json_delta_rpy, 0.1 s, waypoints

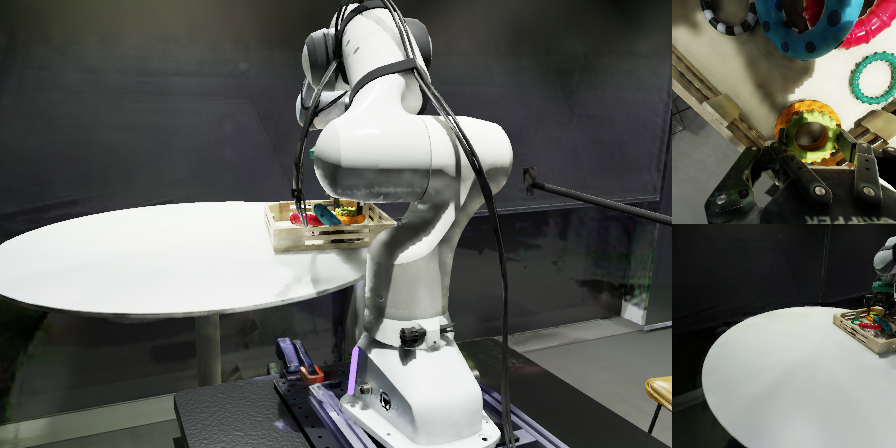R 729 -236 34, 2 1 -100, 79 61 2, 65. Camera -641 381 359, 89 -38 -23, -39 -92 0

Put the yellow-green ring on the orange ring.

{"arm": {"position": {"x": -2.5, "y": -2.9, "z": -0.8}, "rotation": {"roll": -0.6, "pitch": 1.0, "yaw": 0.1}, "grip": 0.29}}
